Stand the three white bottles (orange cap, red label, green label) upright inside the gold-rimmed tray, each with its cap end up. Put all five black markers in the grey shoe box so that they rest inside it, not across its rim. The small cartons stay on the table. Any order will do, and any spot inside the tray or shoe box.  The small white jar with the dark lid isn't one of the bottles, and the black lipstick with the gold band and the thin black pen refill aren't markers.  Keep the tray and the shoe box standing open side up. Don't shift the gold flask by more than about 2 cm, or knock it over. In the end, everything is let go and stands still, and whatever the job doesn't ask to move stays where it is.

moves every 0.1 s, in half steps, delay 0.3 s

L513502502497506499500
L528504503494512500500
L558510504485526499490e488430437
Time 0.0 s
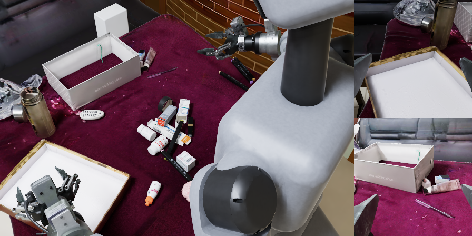C548 R518675491410528534536500593089e649685406 L418678366443525579581498559089e531685259

L583512509479538499491e480404420
L606520509472548497483
L623522508470554497488
L627522509470556497483e446398446
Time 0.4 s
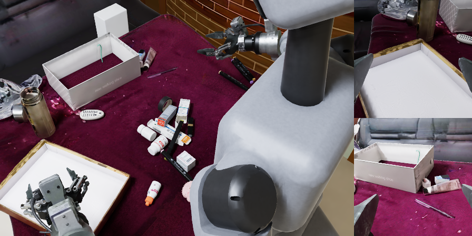C548 R518675491410528534536500593089e649685406 L427679367455530584588501547084e529678253

L625522509468556498488e430396454
L625528509467556496487
L619528509470554497492
L597528508476546497494
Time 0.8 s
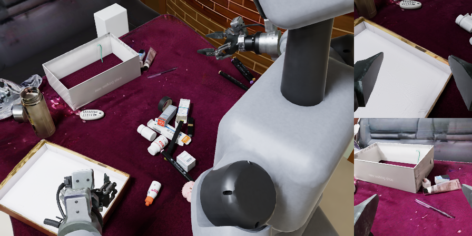C548 R518675491410528534536500593089e649685406 L452683368490549586599505509066e520659241

L582526507480538498500e417438502
L556520503487526498500e440448503
L536514501491518499500
L515508499496508499500
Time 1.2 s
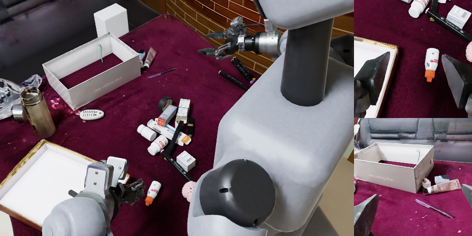C548 R518675491410528534536500593089e649685406 L475689369522566572596500471054e502645238

L504502501
hold
hold
L503512501
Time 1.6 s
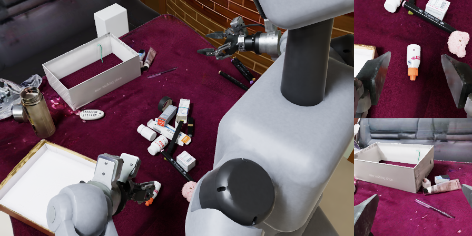C548 R518675491410528534536500593089e649685406 L479690369527569568593499464054e495639239

L503522503
L504546505
L503564508
L506572506
L508572506
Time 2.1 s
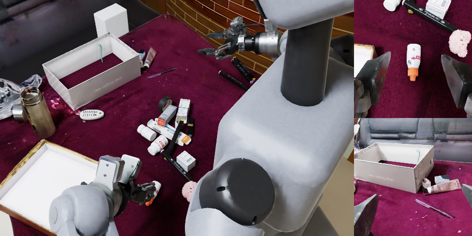C548 R518675491410528534536500593089e649685406 L479693370527568568593499464054e494638239

L508556504
L506540500
L502518499
L501508497
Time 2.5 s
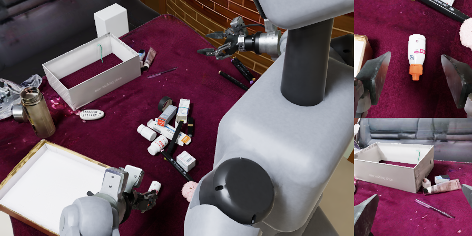C548 R518675491410528534536500593089e649685406 L480706372527568568593499464054e490635240

hold
hold
L504510511
L509518522
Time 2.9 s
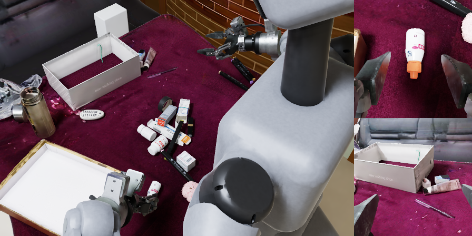C548 R518675491410528534536500593089e649685406 L480710372527568568593499464054e485633242

L517536532499502498492
L520552542499504498492
L517558526497502499494
L514556510
L509538501
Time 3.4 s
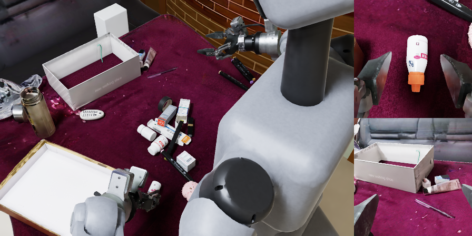C548 R518675491410528534536500593089e649685406 L482714379527568568593499464050e477629246

L505524496
L501510497500500500460
L499504498500500500460
L500502500500500500463
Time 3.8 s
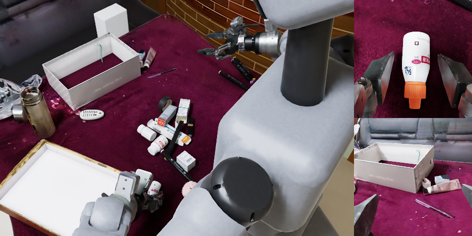C548 R518675491410528534536500593089e649685406 L484723381528569567593499463047e463623255

L500502500500500500474
L500502500500500500474
L499502498500500500474
hold
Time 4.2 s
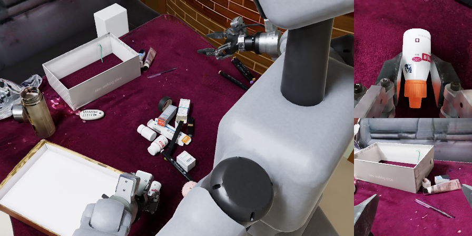C548 R518675491410528534536500593089e649685406 L484724381528568567593499463027e463622255

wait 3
L499490498
L499478498497500499490
L499446503491500503490
L500418506487500506490
L504418513492502509490
L504438511492502509490
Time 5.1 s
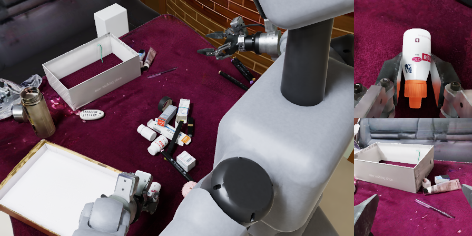C548 R518675491410528534536500593089e649685406 L483722380528571565593497464028e465623254

L504466507495502504490
L503484508
L503496503
L501496504
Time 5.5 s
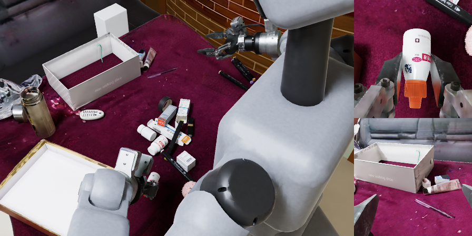C548 R518675491410528534536500593089e649685406 L483710380524577559593498464028e467624252

L501496502
L501496502
L499496503
L499496503
L499496503
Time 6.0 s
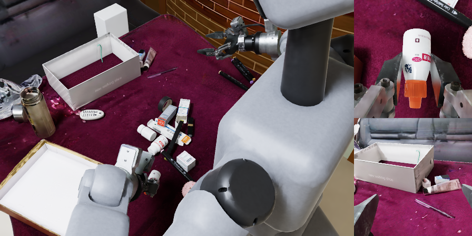C548 R518675491410528534536500593089e649685406 L484709380525577558593498463028e466624252

L499498503
L499498503
L499498503
L501496502
L488494502498506507490
L475490502494510513490
L442484504485518526490
L418480506478526537490
L396480509475532544490
L389482507471534547490
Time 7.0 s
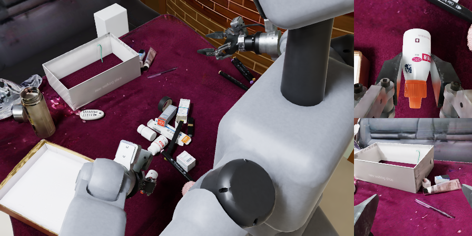C548 R518675491410528534536500593089e649685406 L480708380523581554591502458028e463620256

L385488508470532550490e455380612
L385490508471532547490e472376619
L385496502469534548490
L385500502469534548490
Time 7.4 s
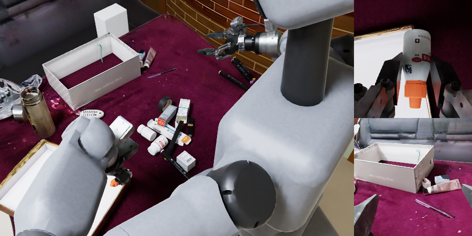C548 R518675491410528534536500593089e649685406 L459705380506594533575518437027e451604273

L391504502469534546490
L391506502469532546490e508428628
L393512501469532546490e515440634
L390512498467534547490
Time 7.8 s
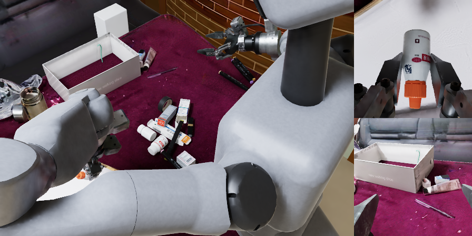C548 R518675491410528534536500593089e649685406 L432704381474596512545523414027e447583300

L396522496469532546490
L399528500469532546490
L423542496474526536490
L440550497480520528490
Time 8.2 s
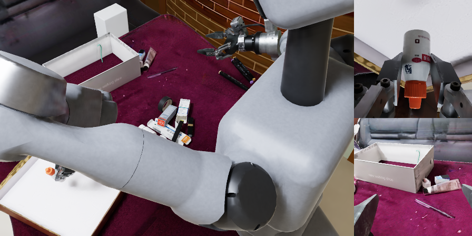C548 R518675491410528534536500593089e649685406 L409705383444583503516514402027e449575325

L467550494488510514490
L486546496494504506490
L493528498
L494512500e540494575
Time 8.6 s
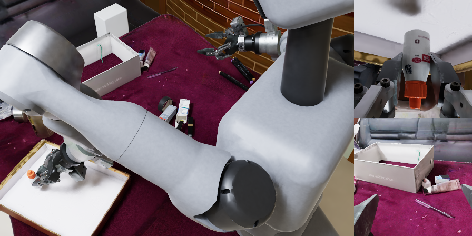C548 R518675491410528534536500593089e649685406 L398712383429571501500502400027e450579344

L495502497
hold
hold
hold
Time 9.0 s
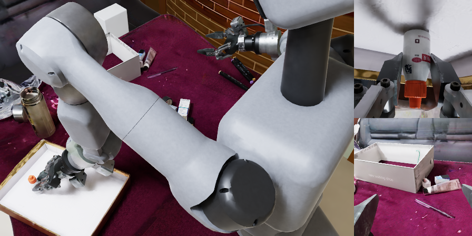C548 R518675491410528534536500593089e649685406 L396717383428569501499500400027e455580359

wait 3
L502500499500500500527
L502500499500500500527
L500500500500500500524
L500500500500500500509
hold
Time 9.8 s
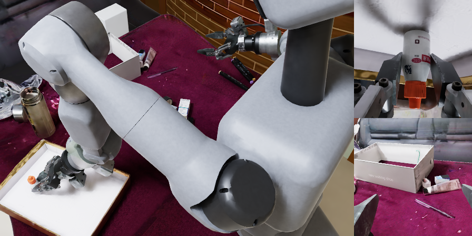C548 R518675491410528534536500593089e649685406 L396717383428569501499500400037e455580360

hold
hold
hold
L506484500
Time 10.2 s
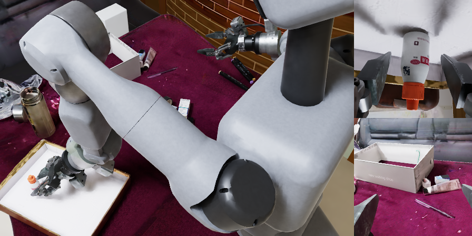C548 R518675491410528534536500593089e649685406 L396717383428569501499500400053e456580360

L515468499
L530440501e514450460
L542420501e522436444
L537430503
L527450504
L515478499
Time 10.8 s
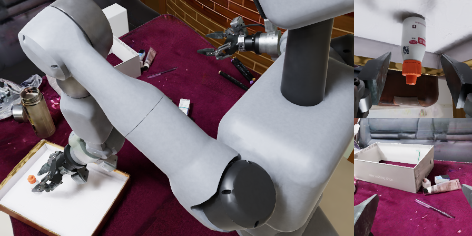C548 R518675491410528534536500593089e649685406 L400709383428569500499499400053e458574356

L504492501e494498483
Le489504487
hold
hold
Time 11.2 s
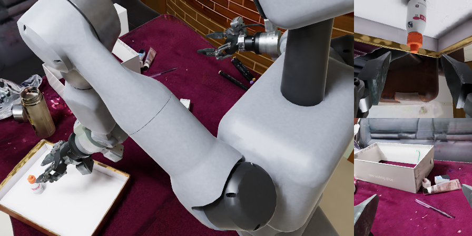C548 R518675491410528534536500593089e649685406 L404701383428569501499500400053e462567351

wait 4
R515504501496504493494
R530508501492508488494
R549508501489514480486e552440512
R561512501483516474489e597368538
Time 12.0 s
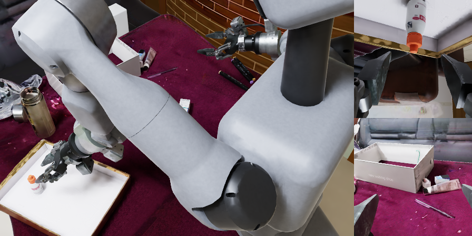C548 R519675491411529535536501593088e650683406 L404701383428569501499500400053e461567349

R566520497484514470483
R567524499487514468488
R569524498486516469482e561326537
R571524498483516468487e547320539
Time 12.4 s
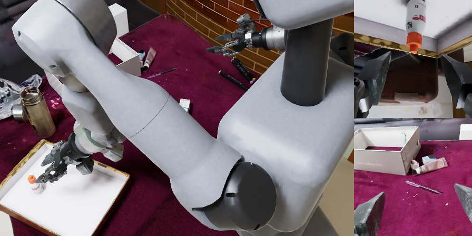C548 R528677491419544539546506588074e660669410 L404701383428569501499500400053e461567349

R575530498482516464481
R578530502481518462487
R578532502479518463488e492340540
R580540501479518461493e479352545
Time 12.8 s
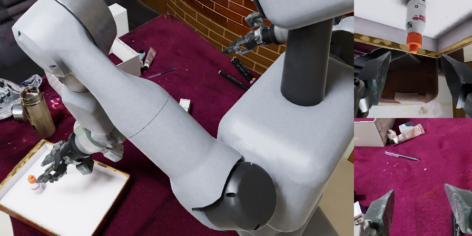C548 R542681491435564541558507581054e671637417 L404701383428569501499500400053e461567349

R566536508486516469500
R544528506491510478500
R521514501494504489500
R507504502
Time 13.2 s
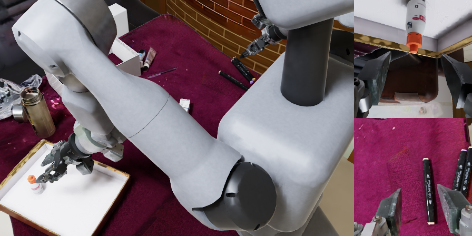C548 R557688491458583537570504571040e670610424 L404701383428569501499500400053e461567349

R503502501
hold
hold
R501512502
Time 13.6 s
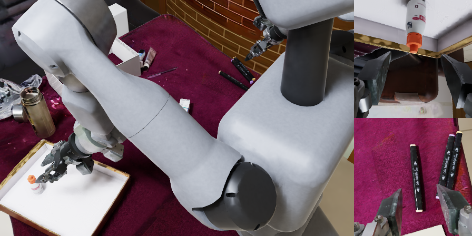C548 R561691491465587535572501569039e668604427 L404701383428569501499500400053e461567349

R498522501
R496546499497502499500e502540525
R494564500e501554534
R487570498
R491572497
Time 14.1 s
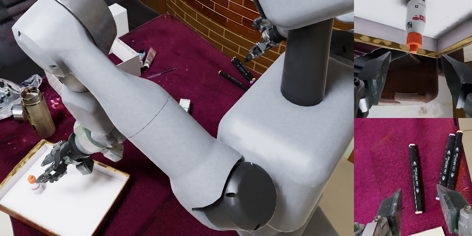C548 R561694492466587536573500569039e668604429 L404701383428569501499500400053e461567349

R494556496e495534525
R498542494e500540513
R494516502
R498504501
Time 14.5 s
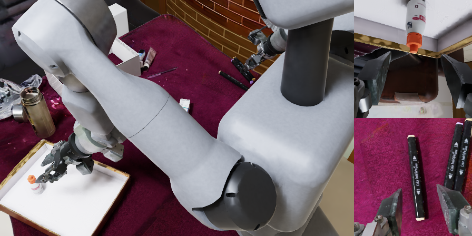C548 R560706492466587536573500568039e667611436 L404701383428569501499500400053e461567349

hold
hold
R491506511506502504500
R484512522509502508500
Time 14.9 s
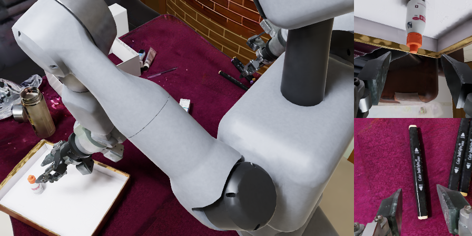C548 R559710492466587535573501568039e667615437 L404701383428569501499500400053e461567349

R475536527509502508500
R468554536509500510500e483536545
R477560520e484540541
R487554511
R493536504
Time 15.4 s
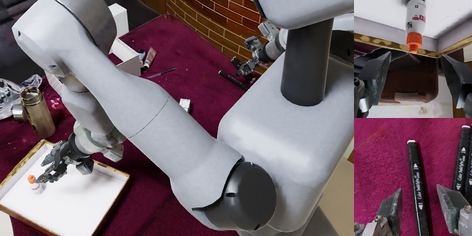C548 R555714497462582542574500567039e665617441 L404701383428569501499500400053e461567349

R499524503
R500510500500500500461
R500504500500500500461e503512497
R500500500500500500472e503512495
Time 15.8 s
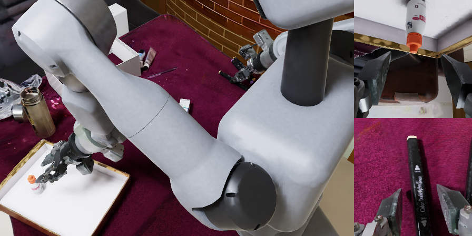C548 R553723500460582542574501568039e662621447 L404701383428569501499500400053e461567349

R498500501498502501486
R501500502500500500486
R501500502500500500486
hold
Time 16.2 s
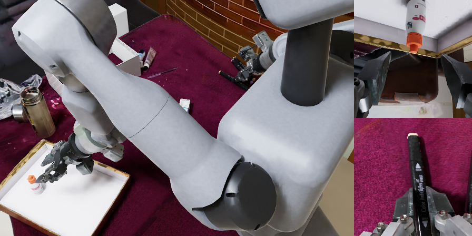C548 R552724499461582542574501567015e662622448 L404701383428569501499500400053e461567349

hold
hold
hold
R501488502
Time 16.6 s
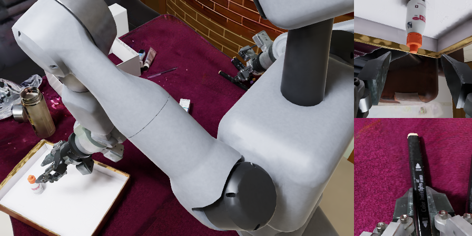C548 R552724499460582542574501568015e662622447 L404701383428569501499500400053e461567349

R501476502
R496444501
R494420500
R492424503
R493440504
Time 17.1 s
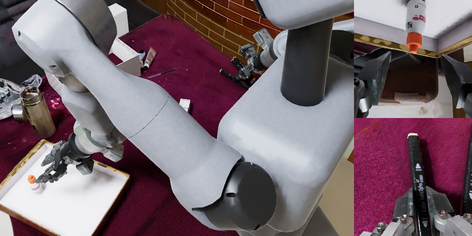C548 R553721499461583541574501567015e664623445 L404701383428569501499500400053e461567349

R496468501e503488495
R494484502e499486503
R499500496
R496500495
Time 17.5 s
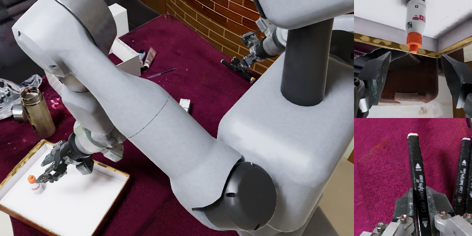C548 R553709500461582542574501567015e666623440 L404701383428569501499500400053e461567349

R494500496
R494500496
R496500495
R497500497
R497500497
R497500497
R499500496
R499500496
R497500497
R497500497
R497500497
R497500497
R482496497501494502490
R468494500501490502490
R434484505500482506490
R406474510501476510490
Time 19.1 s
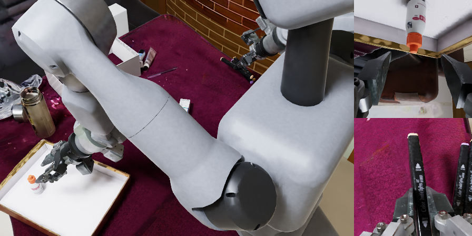C548 R551708500460582542573501568015e665622442 L404701383428569501499500400053e461567349

R385464515502470512490
R374460514502468512490
R369454518504468511490
R366454517504468511490
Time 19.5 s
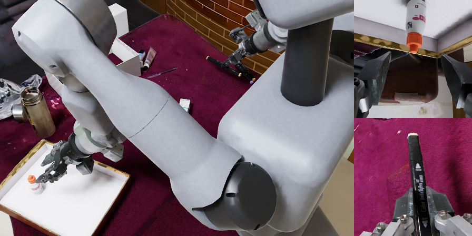C548 R535704499449579533561506579015e659623452 L404701383428569501499500400053e461567349

R366456517503468509490
R366458517503470508490
R366460517503470508490
R365464517502470506490
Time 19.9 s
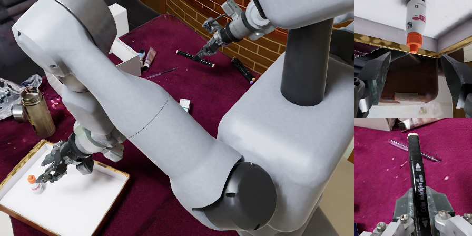C548 R512697501438575522543509590015e647624467 L404701383428569501499500400053e461567349

R365470519503472501490
R363472520503474501490
R363478518504476499490
R363486520503476497490
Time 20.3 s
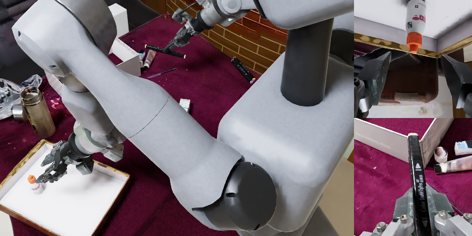C548 R485691502432572508521509597015e626622482 L404701383428569501499500400053e461567349

R362496516504476494490e341456523
R364508522506480494490e334450508
R373526523508482491490
R379540523508484491490
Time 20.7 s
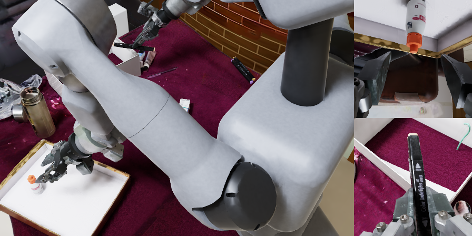C548 R455688503432573494500508600015e595619491 L404701383428569501499500400053e461567349

R395564520507486489490
R408578515507486489490e349518457
R433588514506488492490e373528453
R453590518508492491490
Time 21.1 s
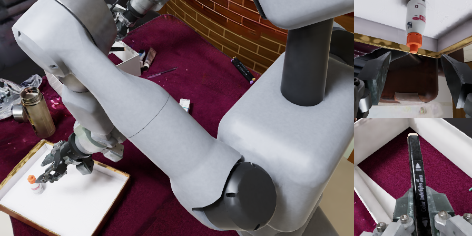C548 R431695506438578488486504599015e564616488 L404701383428569501499500400053e461567349

R476588516506496492490
R484582509503498495490
R494566508
R501554508
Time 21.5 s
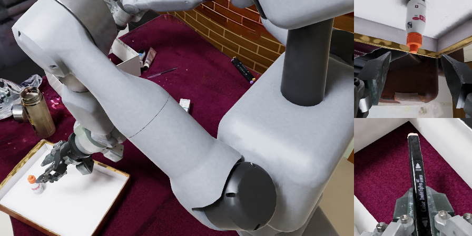C548 R419711507443581487479501598015e543622481 L404701383428569501499500400053e461567349

R502532506
R503518503
R501506504
R501500504
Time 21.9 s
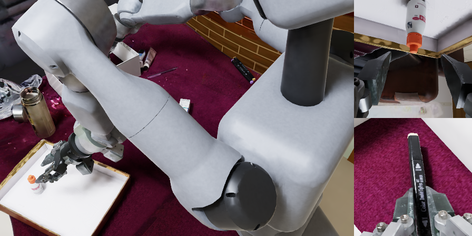C548 R419721507444582487479501598015e537629477 L404701383428569501499500400053e461567349

hold
hold
R501500502502500499514
R501500502502500499513
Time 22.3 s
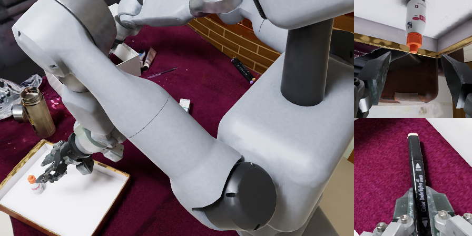C548 R419722507444582487479501598015e537630477 L404701383428569501499500400053e461567349

R501498502500500500511
R501498504
R501498504
R501498504
hold
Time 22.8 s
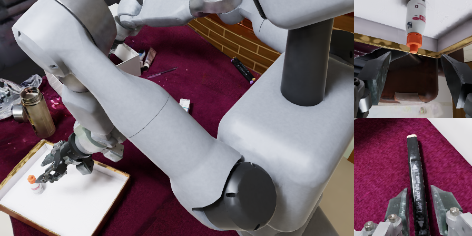C548 R419723507444582487478501598027e537630477 L404701383428569501499500400053e461567349

R503482503
R506466504
R516426510
R527398510
R534382514
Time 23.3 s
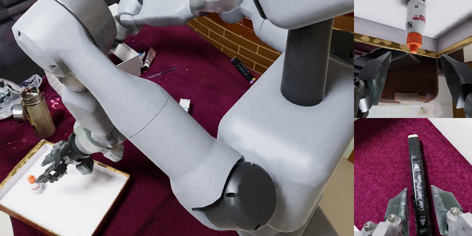C548 R419721507444582486478501598027e538628478 L404701383428569501499500400053e461567349

R540384514
R533414510
R523440505e527450504
R512476498e508470499
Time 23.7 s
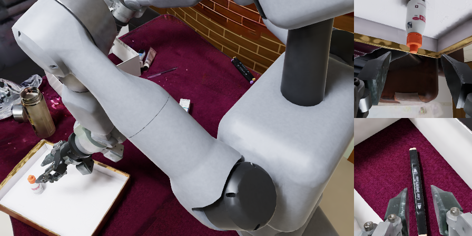C548 R425703509444582487479501598027e546617482 L404701383428569501499500400053e461567349

R507492502
hold
hold
hold
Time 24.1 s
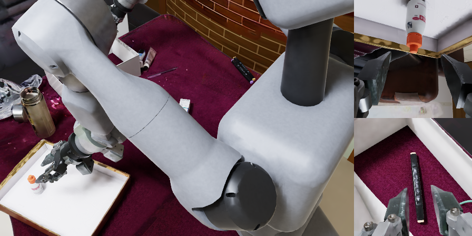C548 R429693510444582487479501598027e552608484 L404701383428569501499500400053e461567349

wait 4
R519498500498504501500
R536496501496508501500
R578490500493518504505
R606488497492526507505
R630492491490528508506e663478522
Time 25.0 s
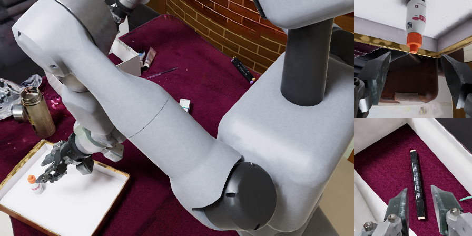C548 R431693510444582487481502598027e557608485 L404701383428569501499500400053e461567349

R634496483490530509500e662484506
R639504486494532506506
R640508485494534506505
R637506482494534506507
